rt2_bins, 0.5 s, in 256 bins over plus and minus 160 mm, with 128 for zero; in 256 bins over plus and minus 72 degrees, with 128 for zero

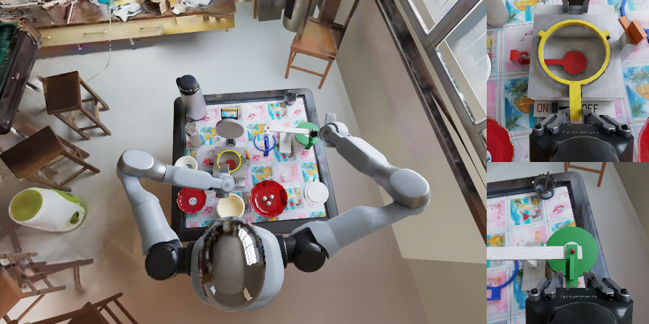R 550 -444 232, 42 -6 -90, -18 -98 -1, 32. L 377 34 104, 33 -4 -94, -11 -99 0, 19. Camera 19 -27 1361, 34 -2 -94, -8 -100 0

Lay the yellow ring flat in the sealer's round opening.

0 128 128 128 128 128 128 171 129 128 124 128 128 127 255
